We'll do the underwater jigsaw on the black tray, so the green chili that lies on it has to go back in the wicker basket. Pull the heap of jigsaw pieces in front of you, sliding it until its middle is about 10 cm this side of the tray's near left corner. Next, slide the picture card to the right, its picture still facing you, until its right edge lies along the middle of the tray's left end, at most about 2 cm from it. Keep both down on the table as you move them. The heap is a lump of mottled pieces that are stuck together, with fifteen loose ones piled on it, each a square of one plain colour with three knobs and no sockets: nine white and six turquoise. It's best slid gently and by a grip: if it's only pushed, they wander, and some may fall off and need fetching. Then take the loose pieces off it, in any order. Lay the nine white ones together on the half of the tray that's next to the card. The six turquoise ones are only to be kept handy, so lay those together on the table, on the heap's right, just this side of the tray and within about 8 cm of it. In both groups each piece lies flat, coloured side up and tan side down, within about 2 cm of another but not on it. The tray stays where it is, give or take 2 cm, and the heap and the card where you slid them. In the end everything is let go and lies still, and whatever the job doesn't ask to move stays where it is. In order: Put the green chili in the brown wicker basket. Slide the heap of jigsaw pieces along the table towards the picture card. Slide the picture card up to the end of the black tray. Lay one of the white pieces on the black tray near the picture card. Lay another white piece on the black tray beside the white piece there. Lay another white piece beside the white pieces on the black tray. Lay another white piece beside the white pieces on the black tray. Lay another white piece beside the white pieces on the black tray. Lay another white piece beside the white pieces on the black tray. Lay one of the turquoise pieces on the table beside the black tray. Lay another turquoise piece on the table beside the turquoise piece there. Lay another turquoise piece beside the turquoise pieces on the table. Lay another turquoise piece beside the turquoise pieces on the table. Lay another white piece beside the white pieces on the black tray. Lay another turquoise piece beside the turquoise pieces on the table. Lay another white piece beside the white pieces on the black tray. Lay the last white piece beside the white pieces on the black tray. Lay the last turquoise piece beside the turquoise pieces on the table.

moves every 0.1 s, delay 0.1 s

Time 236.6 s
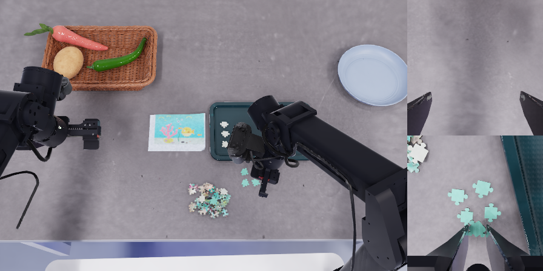C566 R535705318493599493528509596017 L428677325499596529600500503087

R511506507501505498500
R510506506501504498500
R509505505501503498500
R507506504
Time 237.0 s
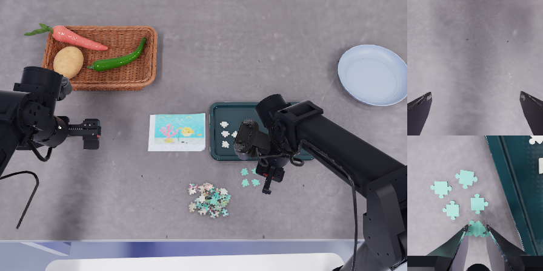C566 R538706319493600494533508594017 L428677325499596529600500503087

R506508504501502499500
R506509503
R505506503500502499514
R503503502
